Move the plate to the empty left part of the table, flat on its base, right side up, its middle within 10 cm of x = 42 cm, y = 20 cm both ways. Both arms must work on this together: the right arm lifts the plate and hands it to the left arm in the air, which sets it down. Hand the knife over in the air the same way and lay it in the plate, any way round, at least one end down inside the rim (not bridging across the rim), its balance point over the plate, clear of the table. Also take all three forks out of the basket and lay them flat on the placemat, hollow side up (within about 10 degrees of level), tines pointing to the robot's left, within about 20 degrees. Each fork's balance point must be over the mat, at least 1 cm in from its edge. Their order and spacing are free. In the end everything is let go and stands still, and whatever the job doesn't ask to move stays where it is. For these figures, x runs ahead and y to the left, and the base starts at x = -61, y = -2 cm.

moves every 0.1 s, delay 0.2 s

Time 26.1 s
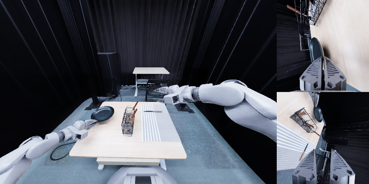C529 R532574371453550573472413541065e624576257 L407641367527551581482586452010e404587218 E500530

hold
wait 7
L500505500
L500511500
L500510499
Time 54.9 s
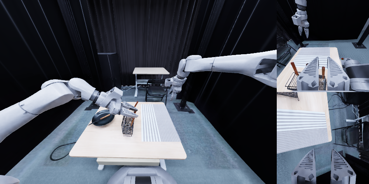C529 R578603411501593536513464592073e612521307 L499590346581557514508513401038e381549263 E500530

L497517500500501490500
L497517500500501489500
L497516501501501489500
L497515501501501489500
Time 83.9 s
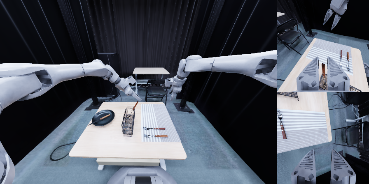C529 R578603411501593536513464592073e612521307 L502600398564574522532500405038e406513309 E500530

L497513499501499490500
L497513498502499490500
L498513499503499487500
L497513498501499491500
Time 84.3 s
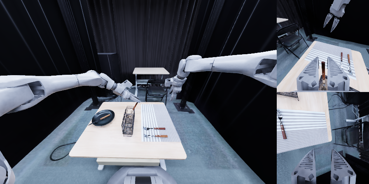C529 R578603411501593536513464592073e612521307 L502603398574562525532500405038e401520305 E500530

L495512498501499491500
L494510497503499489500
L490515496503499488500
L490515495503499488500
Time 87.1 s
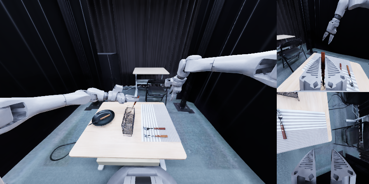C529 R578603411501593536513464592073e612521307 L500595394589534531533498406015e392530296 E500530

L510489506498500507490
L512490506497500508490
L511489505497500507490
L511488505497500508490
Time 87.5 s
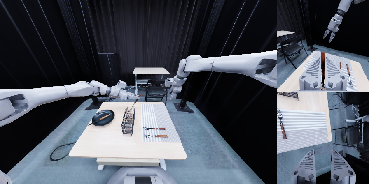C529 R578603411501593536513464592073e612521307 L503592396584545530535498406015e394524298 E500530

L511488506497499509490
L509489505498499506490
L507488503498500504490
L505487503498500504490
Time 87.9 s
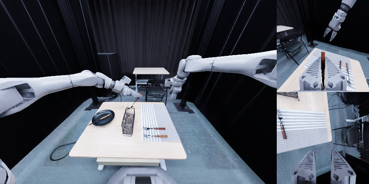C529 R578603411501593536513464592073e612521307 L507588398579555528536497407015e397518301 E500530

L505487503499500503490
L503487501
L502485500
L501484500
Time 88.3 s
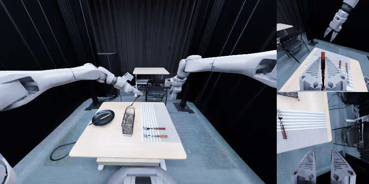C529 R578603411501593536513464592073e612521307 L508585399576559528536497407015e399514303 E500530

L501490500
L501495500
L502498500
L501498500
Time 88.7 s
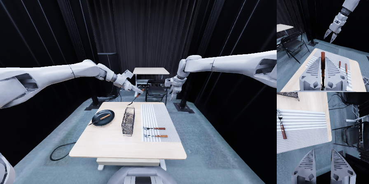C529 R578603411501593536513464592073e612521307 L508581399576558528536498407015e400513303 E500530

hold
hold
hold
hold
hold
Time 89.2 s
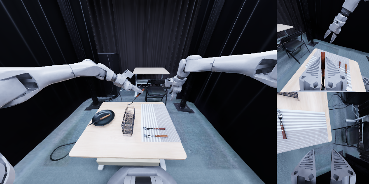C529 R578603411501593536513464592073e612521307 L508581399576558528536497407015e401512304 E500530

L505502499499500501490e503498503
L516507496499502502490e510497509
L530514492498504503490e518496516
L544521487498506504490e528494522
L554527481498507506490e538491525
L559531477499508508490e546488526
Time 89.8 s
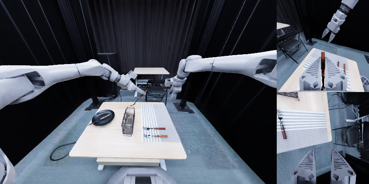C529 R578603411501593536513464592073e612521307 L519586396575562522532495405015e408511309 E500530

L560536473500509510490e555486525
L557542471501509512490e562485522
L551544471502509514490e567485517
L542546473504509516490e570485510
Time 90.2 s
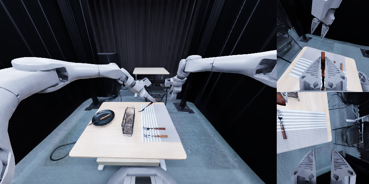C529 R578603411501593536513464592073e612521307 L540603385568573513523496403015e427506318 E500530

L531546477507509517490e570486503
L521542483509508517490e568488496
L514536490510507516490e563490491
L508530497511507515490e558494488
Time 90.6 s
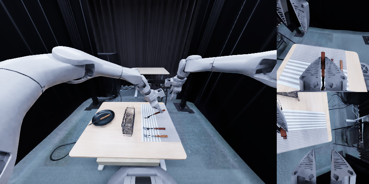C529 R578603411501593536513464592073e612521307 L552622376550586512512507401015e453502320 E500530

L504524502511506514490e550496486
L502517505510505511490e540498486
L500511505508503508490e529499489
L501505504505502505490e517500493
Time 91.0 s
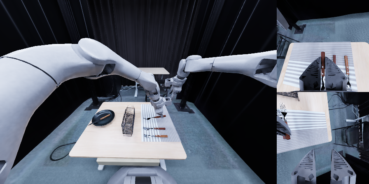C529 R578603411501593536513464592073e612521307 L553633376534592521502522402015e472500317 E500530

L501502503502501502490e508500497
L498501502
hold
hold
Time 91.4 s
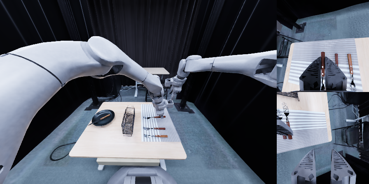C529 R578603411501593536513464592073e612521307 L553634377530592524500526403015e478500314 E500530

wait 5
L499506501500500502490
L498512501500500503490
L498516498500500504490
L498517498500501504490
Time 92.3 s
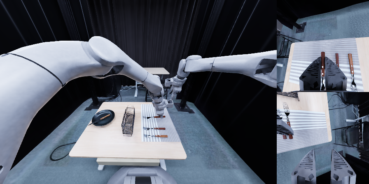C529 R578603411501593536513464592073e612521307 L553636378529592525500526403015e479501314 E500530

L498514498500501504490e503514504
L499514499500500504490e502516504
L497517498499499504490
L498518498499500505490
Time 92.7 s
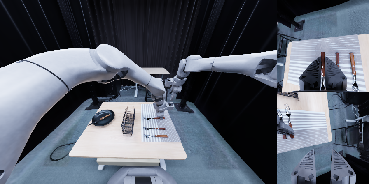C529 R578603411501593536513464592073e612521307 L552641378524594525498526404015e483506314 E500530

L500517498500501505490
L500511498e504513501
L500511498e496513505
L498514499
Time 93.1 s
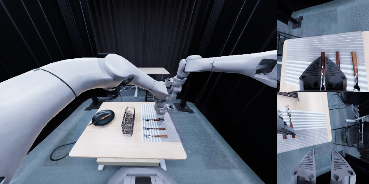C529 R578603411501593536513464592073e612521307 L553646378519595525496526404014e486511314 E500530

L497514499
L499510500
L500506501500500500514
L501502500500500500513e494506505
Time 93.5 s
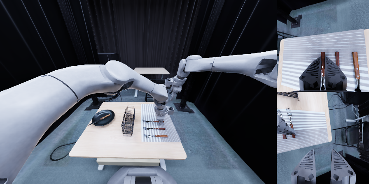C529 R578603411501593536513464592073e612521307 L552650377519595524496525403014e485515315 E500530

L501495500500500500516e491502506
L496493499499499500508
L497489500500500501513
L498486501501500501510
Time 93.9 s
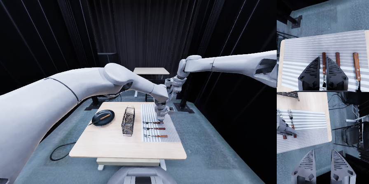C529 R578603411501593536513464592073e612521307 L552649377520595524497525403029e483515316 E500530

L499484500500500500506
L499484500
L499489501
L499489500500500500516e493498503
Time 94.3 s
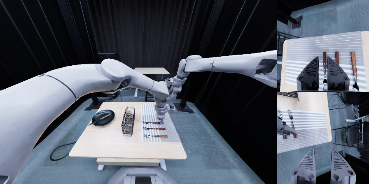C529 R578603411501593536513464592073e612521307 L552643377519595525496526403038e482512316 E500530

L499487499500500500516e492497504
L497487500500500501509
L498488501
L499486502500500500513
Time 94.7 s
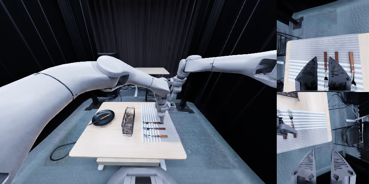C529 R578603411501593536513464592073e612521307 L552639377519595524496525403053e480509317 E500530

L499485501500500500513
L499484502500500501508
L499490501
L500496501e495502503
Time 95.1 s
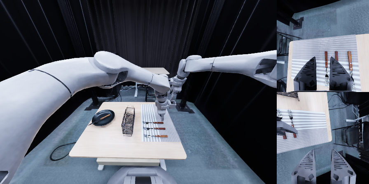C529 R578603411501593536513464592073e612521307 L552633377519595524496525403064e479506316 E500530

Le494504504
L497503498
L498502499
hold
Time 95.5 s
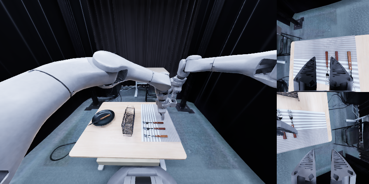C529 R578603411501593536513464592073e612521307 L552632378519595524496525403064e478506316 E500530

hold
hold
hold
hold
hold
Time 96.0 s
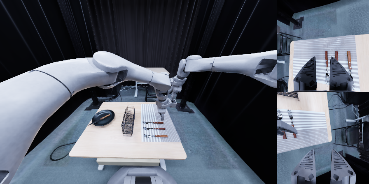C529 R578603411501593536513464592073e612521307 L552632377519595524496525403064e478506317 E500530

hold
hold
hold
hold
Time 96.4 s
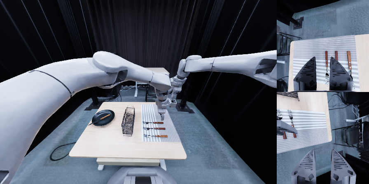C529 R578603411501593536513464592073e612521307 L552632377519595524496525403064e478506317 E500530

hold
hold
hold
hold
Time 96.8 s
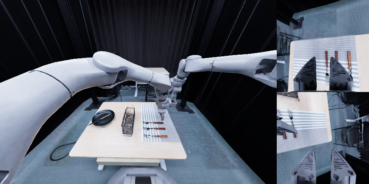C529 R578603411501593536513464592073e612521307 L552632377519595524496525403064e478506317 E500530

done
